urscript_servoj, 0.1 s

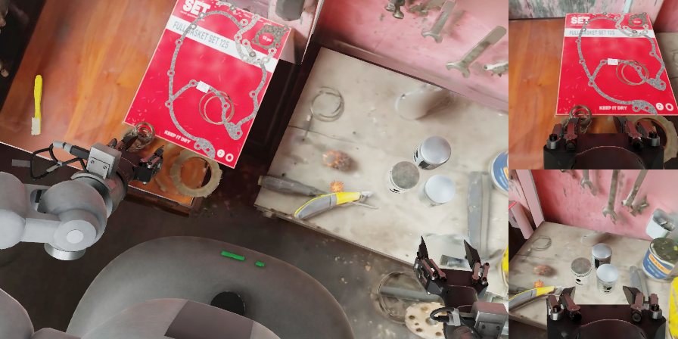R joints -8 -11 -75 135 74 -1 25, 326 -303 201, 67 18 -72, 25 -97 0, 71. L joints 10 -13 75 -134 -92 -1 -56, 327 240 148, 56 -2 -83, -4 -100 0, 49. Camera 167 -20 1273, 16 6 -99, 33 -94 0
servoj([-0.1400, -0.1912, -1.3104, 2.3504, 1.2926, -0.0205, 0.4307]) # right
rq_move(68) # right
servoj([0.1672, -0.2303, 1.3011, -2.3361, -1.6092, -0.0201, -0.9755]) # left
rq_move(126) # left

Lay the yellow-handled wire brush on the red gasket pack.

rq_move(65) # right
servoj([0.1826, -0.1437, 1.3112, -2.3471, -1.6090, -0.0646, -0.9412]) # left
rq_move(133) # left
